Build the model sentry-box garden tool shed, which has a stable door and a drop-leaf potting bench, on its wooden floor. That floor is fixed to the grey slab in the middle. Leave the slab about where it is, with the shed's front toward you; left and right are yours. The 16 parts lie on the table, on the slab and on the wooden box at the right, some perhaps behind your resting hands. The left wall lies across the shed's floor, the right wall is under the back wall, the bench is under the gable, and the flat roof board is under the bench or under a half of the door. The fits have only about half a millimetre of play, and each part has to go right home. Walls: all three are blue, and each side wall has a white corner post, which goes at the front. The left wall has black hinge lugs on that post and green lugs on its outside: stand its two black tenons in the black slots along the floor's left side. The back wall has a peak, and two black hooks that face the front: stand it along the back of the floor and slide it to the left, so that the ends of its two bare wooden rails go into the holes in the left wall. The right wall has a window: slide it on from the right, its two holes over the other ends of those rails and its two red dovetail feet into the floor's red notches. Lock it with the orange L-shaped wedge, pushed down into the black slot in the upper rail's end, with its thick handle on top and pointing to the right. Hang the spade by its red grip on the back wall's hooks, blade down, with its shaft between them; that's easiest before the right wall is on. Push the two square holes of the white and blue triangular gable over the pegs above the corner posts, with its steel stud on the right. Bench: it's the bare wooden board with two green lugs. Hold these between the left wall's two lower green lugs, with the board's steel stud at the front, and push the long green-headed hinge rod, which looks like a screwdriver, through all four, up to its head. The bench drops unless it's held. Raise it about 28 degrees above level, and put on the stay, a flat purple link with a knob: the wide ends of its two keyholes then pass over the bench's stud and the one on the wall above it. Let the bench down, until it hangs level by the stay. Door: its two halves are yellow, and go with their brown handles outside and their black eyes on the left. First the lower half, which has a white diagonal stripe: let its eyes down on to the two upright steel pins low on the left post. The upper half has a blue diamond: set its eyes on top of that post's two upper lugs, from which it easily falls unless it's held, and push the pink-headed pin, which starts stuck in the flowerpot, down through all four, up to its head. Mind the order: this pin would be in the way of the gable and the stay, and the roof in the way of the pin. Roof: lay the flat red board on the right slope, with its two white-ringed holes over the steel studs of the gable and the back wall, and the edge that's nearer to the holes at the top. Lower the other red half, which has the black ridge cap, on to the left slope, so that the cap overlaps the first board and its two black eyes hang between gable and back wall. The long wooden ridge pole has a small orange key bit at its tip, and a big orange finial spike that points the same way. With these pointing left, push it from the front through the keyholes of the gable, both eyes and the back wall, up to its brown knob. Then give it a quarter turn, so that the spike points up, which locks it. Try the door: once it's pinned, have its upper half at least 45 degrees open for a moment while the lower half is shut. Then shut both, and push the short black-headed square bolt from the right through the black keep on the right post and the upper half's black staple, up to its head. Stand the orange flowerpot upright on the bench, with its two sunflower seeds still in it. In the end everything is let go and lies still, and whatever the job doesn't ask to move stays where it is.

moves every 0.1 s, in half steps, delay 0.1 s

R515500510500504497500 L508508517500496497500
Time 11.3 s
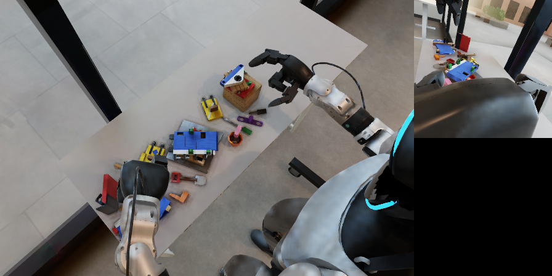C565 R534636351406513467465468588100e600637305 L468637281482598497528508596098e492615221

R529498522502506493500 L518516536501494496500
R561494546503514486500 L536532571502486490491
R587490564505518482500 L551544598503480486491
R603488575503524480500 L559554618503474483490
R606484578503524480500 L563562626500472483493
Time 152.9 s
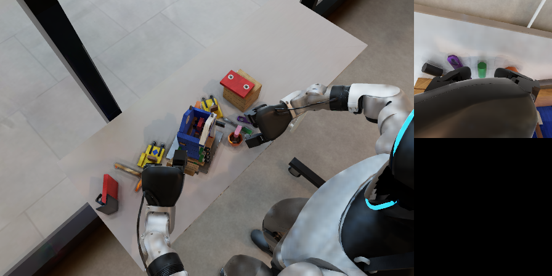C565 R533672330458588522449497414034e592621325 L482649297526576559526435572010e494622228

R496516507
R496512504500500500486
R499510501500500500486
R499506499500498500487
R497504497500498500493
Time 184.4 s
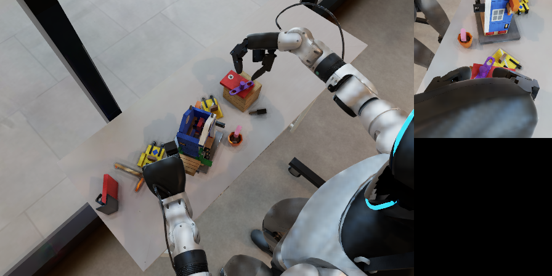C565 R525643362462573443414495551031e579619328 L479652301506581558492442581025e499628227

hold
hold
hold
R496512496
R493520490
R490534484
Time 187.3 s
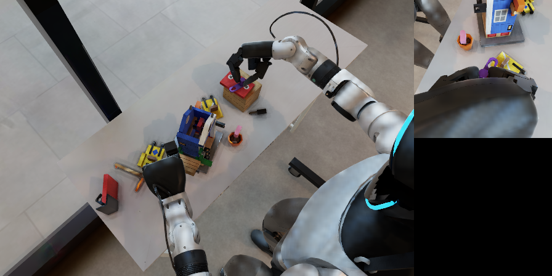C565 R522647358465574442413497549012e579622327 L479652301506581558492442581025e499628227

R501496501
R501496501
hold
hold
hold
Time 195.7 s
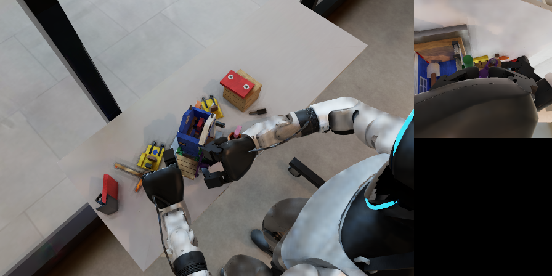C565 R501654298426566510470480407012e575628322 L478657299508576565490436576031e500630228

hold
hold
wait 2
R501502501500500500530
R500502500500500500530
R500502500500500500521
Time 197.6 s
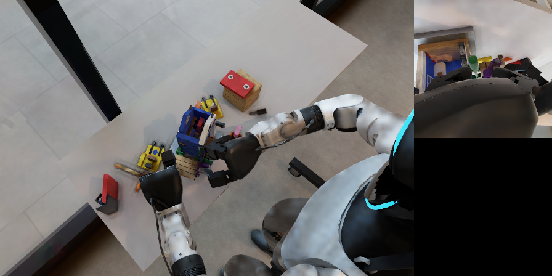C565 R504653299427567512468482407030e578626324 L477655296509576564490436576031e499628225

R540446533493512501500 L496446462488518456500
R537450553492518500506 L503434463483528430516
R533456560490520498505 L509428466480534416516
R527462568490524496507 L509422466479536406522
R524468577490528496507 L505420462479536403518
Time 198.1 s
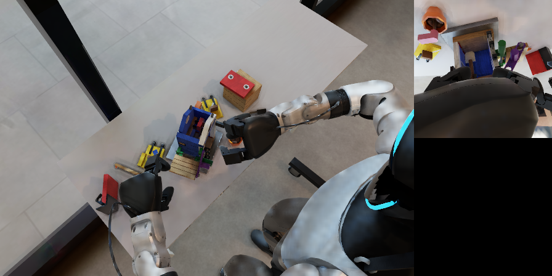C565 R513645311432570521455482412032e589619327 L475644289550572548481455587040e494619221

R518478577490530496508 L504420460478536402522
R514486575492530494507 L502424456476536403518
R510496574490530493508 L504426458476534403515
R509500575492530491507 L504426458473534403511
R503506567493530493507 L502428459475534408508
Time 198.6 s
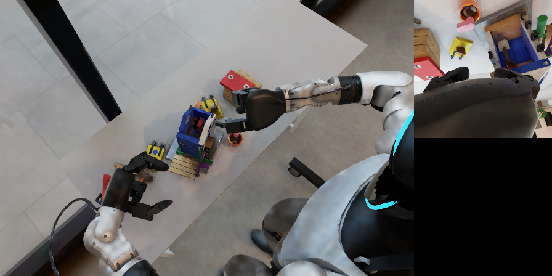C565 R517643327443576531436482425036e593614328 L476630282596523517486487598058e489613228

R498510561494528494507 L501432460476532409507
R493514554494526494507 L501450469480524428506
R492514552496526496506 L500462477485518447505
R492518544496524496505 L500480486493508473505
R489522535499520496505 L499490493497502489500
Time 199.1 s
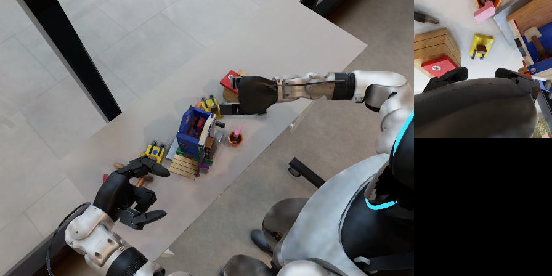C565 R516647338456581539421485440039e591615329 L477620277596471498504505600061e488611234

R488524528499518496505 L497494497
R488524528500518494500 L496496496
R487524524501516496500 L496496496
R485524522501514496500 L497496497
R484526518501512496500 L497496497
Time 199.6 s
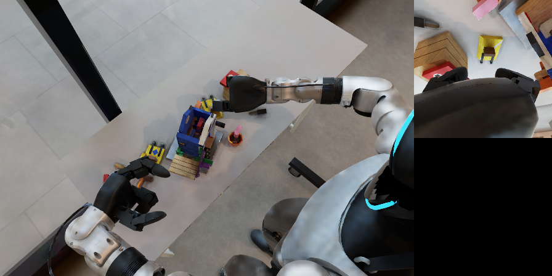C565 R514653343466584542413489451040e586619328 L477619276595468497505506600061e488611234

R484526518504512496500
R483526517504512496500
R480526514504512496500
R479524512504510496500
R481524512504510496500
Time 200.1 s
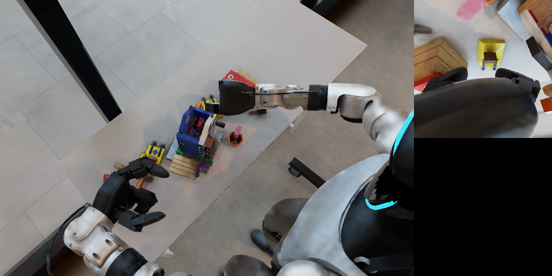C565 R510661345474585545409494459040e580623326 L477619276595468497505506600061e487611234

R483518511504508496500
R486514514506506497500
R489506508
R493498507
R494492503
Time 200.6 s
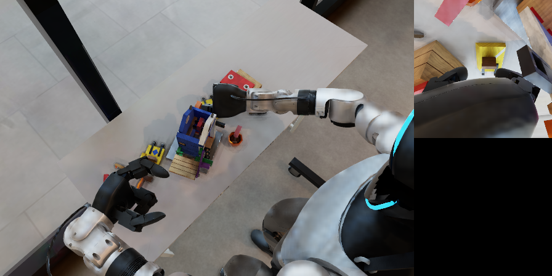C565 R508665347480585548407499464040e575625325 L477619276595468497505506600061e487611234

R492492500
R492492500
R493492501
R494494500
R497496500
hold
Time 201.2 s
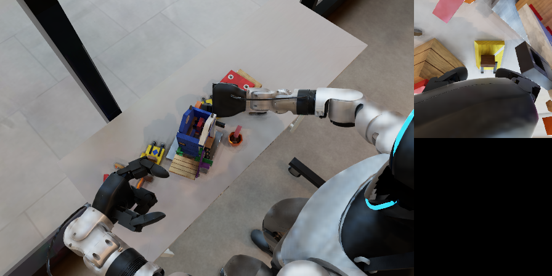C565 R507665347479585549407498464040e575625325 L477619276595468497505506600061e487611234

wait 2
R496510501
R494520503
R494534508
R494538508
R496532507
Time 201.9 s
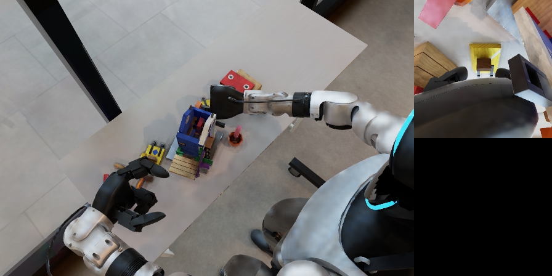C565 R505668347478585548407497463040e572626324 L477619276595468497505506600061e487611234

R500524508
R501520507
R501514504499500499482
R501508501499500499482
R503504500499500499489
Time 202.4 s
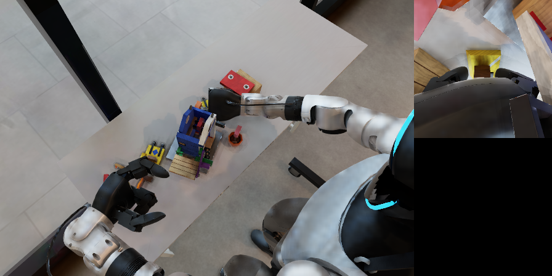C565 R504672348478584549407497463035e568627322 L477619276595468497505506600061e487611234

R501504499499500499495
hold
R501504499
hold
R501502499500500500480
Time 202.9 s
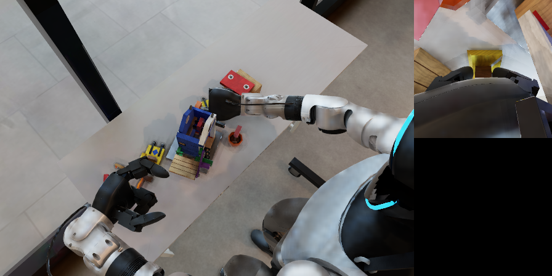C565 R505672348478585549407497463028e568627322 L477619276595468497505506600061e487611234

R501500499500500500480
R500500500500500500488
R500500500500500500488
R501502501500500500488
R500496500
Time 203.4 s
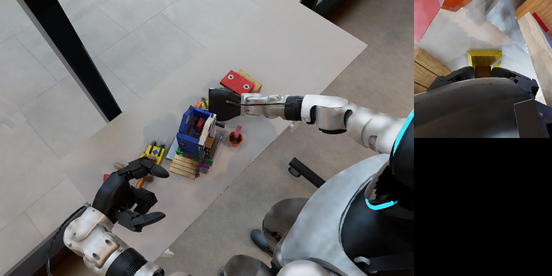C565 R505672348478585549407497463023e568627322 L477619276595468497505506600061e487611234

R500490500
R500478500
R499468499
R500476500
R497486497
R499494499
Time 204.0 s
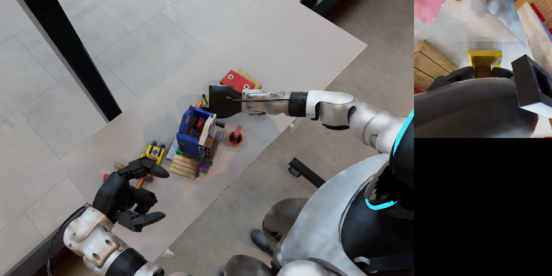C565 R505669348479584549407498463023e570626324 L477619276595468497505506600061e487611234

hold
hold
hold
hold
hold
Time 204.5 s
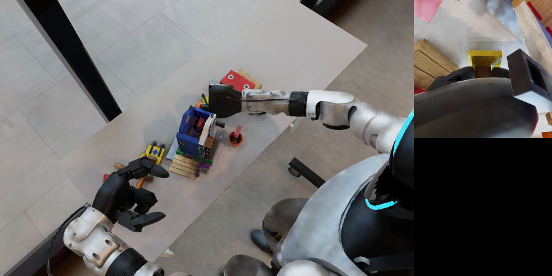C565 R505668348478584549407497463023e571625324 L477619276595468497505506600061e487611234

hold
hold
R501494499
R503486497
R510468493497492503490
R516456488496486507490
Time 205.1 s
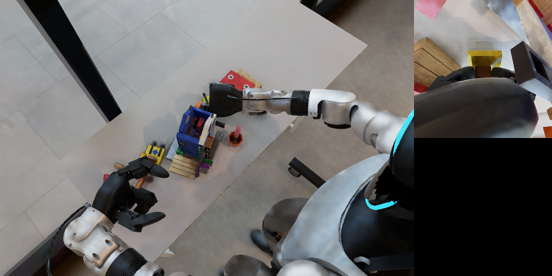C565 R506666348478585549407498463023e573625325 L477619276595468497505506600061e487611234

R519444479491480511490
R519440473490476513490
R515432478493478513490
R509432472493478513490
R509420472493480513490
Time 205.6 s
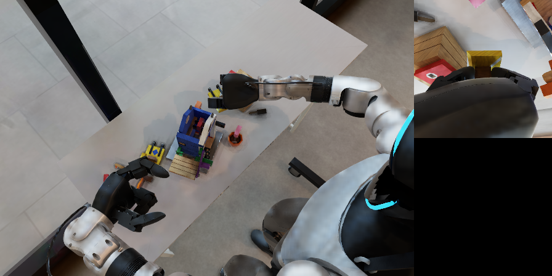C565 R511654346467585542413491451023e583618329 L477619276595468497505506600061e487611234

R513410473493480513490
R518388469495478515490
R519374465497474517490
R516360451498468518490
R517360439498464518490
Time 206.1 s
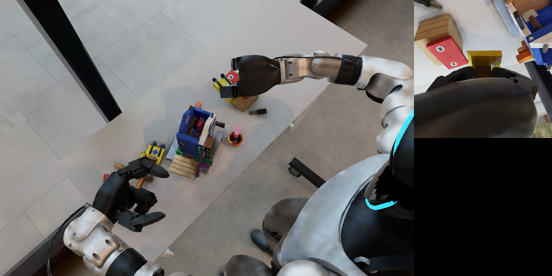C565 R517633341454582534423483438023e591608331 L477619276595468497505506600061e487611234

R517368425503458517490
R516376413504454518490
R510400396508448517490
R506422383511442514490
R495464371517440512490 L507488510
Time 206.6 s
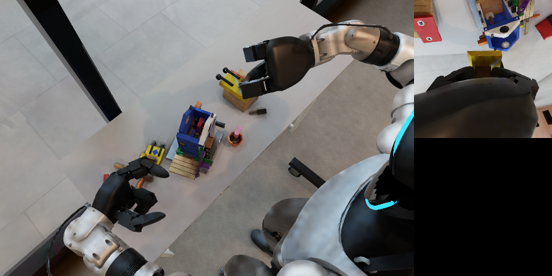C565 R520607323436575518451479415023e594598331 L477619276595468497505506600062e487610234

R488498370520440509490 L512476521
R478536382520446506490 L530464543503502500500
R472558399523454503490 L546458559
R474560433517470500490 L560466565501502501496e496482501
R477550461514484500490 L565474568e496484507
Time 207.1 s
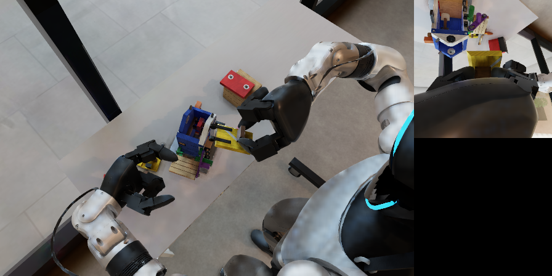C565 R518610297427569497494489401023e583603333 L482613284595469497505505600062e487609234

R485530487507494499490 L567494561500504503500
R490514498 L566508553
R496504504 L552516539500502503500
R497500503 L539516526
R497500503 L521512513
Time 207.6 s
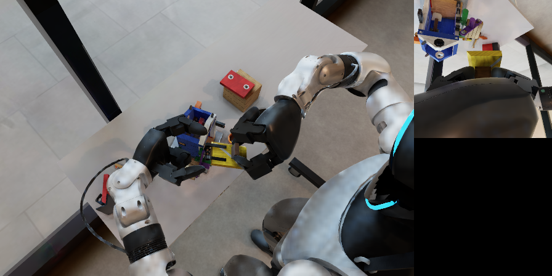C565 R516615293428569496500494400023e578607333 L495613295596472496506506600062e487608236

R496500504 L511506506
L503502503
L503502503
L503502503
hold
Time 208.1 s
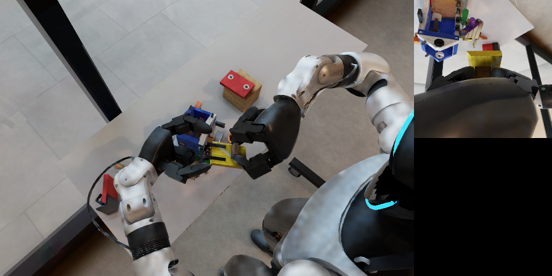C565 R516615293428569496500494400023e578607333 L497614296596472496506506600062e487609236

hold
hold
hold
hold
hold
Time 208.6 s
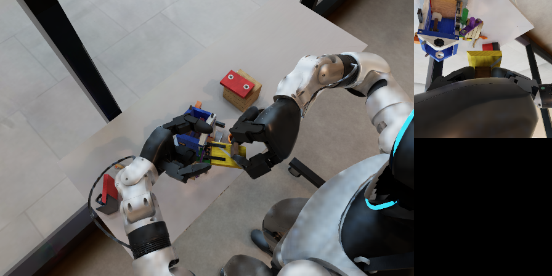C565 R516615293428569496500494400023e578607333 L497614296596472496506506600062e487609236

hold
L506504497497500497500
L511510495496498496500
L521518493494498494500
L526520492494496494500
L526516495
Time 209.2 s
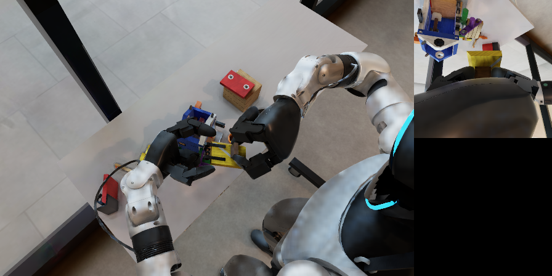C565 R516615293428569496500494400023e578607333 L499617295595470498505508600061e488611235

L521514496
L513506499500502500488
L507504499500502500488
L503502500500502500491
hold
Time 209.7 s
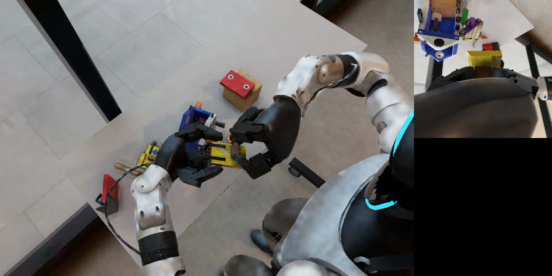C565 R516615293428569496500494400023e578607333 L502619295595469499504509600052e488612233

hold
hold
hold
L501500499500500500475
L500500500500500500475
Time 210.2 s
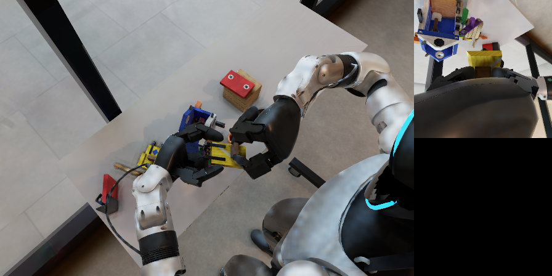C565 R516615293428569496500494400023e578607333 L502619295595469499504509599051e488612233

L500498500500500500481
L500500500500500500481
L500500500500500500481
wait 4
R500500500500500500529
R500500500500500500529
R500500500500500500520
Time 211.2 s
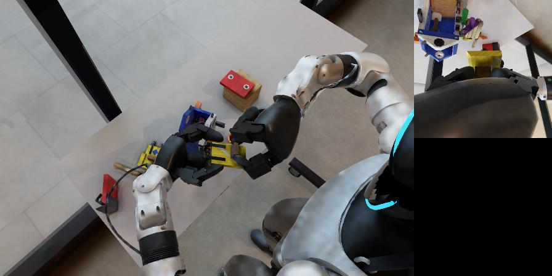C565 R516615293428569496500494400027e578607333 L502619295595469499504509599047e488612233

R500500500500500500514
R500500500500500500510
R500500500500500500508
R500500500500500500506
R500500500500500500505
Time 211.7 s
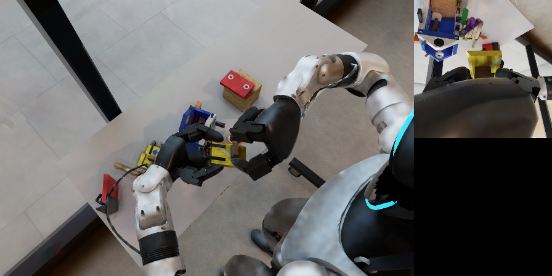C565 R516615293428569496500494400040e578606333 L502619295595469499504509599047e488612233

R500500500500500500505
R500500500500500500505
R506490500500500500505
R510482499
R518466499
R524456499
R538450508
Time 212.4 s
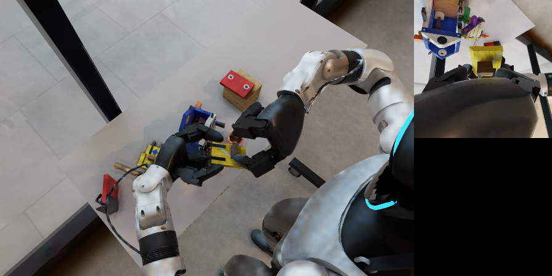C565 R517611294428569497498494400041e580604333 L502619295595469499504509599047e488612233

R548450518
R546456519 L493498498504500510490
R539464515 L487498498507500519490
R518486507484502498500 L475500497513500543490
R497500506472506497500 L465500498520500558490
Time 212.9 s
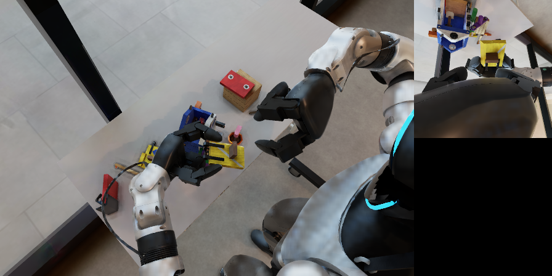C565 R525603297428569497499496400041e588597333 L502619295596474498504507600047e488612233

R474518502445516492494 L456500498526500573490
R460524502425522489494 L453500498527500577490
R452534505408528486492 L452498496527498577490
R449534508405532486494 L456498498524500574490
R448538506404532484492 L465498498520498558490
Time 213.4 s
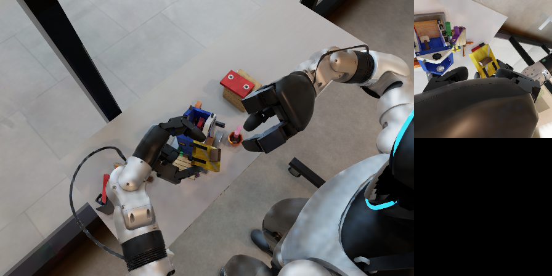C565 R519607297431567472485449415038e587608331 L492617294596529497506491599047e486606233

R448538506404532484495 L475500500516500543490
R450536503407528484500 L483500500508498523490
R455536508411528483500 L493498501504498510490
R466528505432522488500 L493496501
R477522502452516491500 L496496501
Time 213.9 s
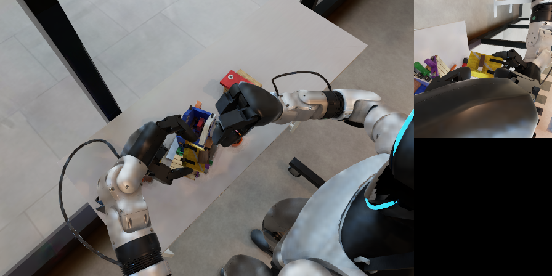C565 R508613298429547448464412469033e583625325 L489616294586551499510485598047e486603232

R490512498476508495500 L496498501
R497506497489502497500 L496498501
R501502496 L496498501
R503500494
R503500494
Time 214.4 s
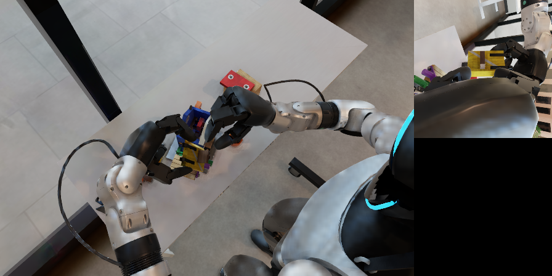C565 R505615299426539445459409491033e582630321 L488616294586551500509485598047e486603232

R504500493
R503500494
R503498494
R501498496
hold
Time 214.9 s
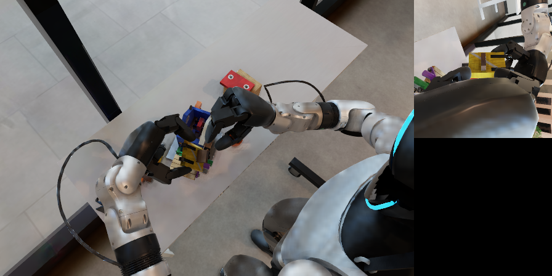C565 R505615299427539444459409491033e582630321 L488616294586551500509485598047e486603232

hold
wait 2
R494504494503502500500
R490506490504504499500
R480512483507506499500
R475516480507506499500
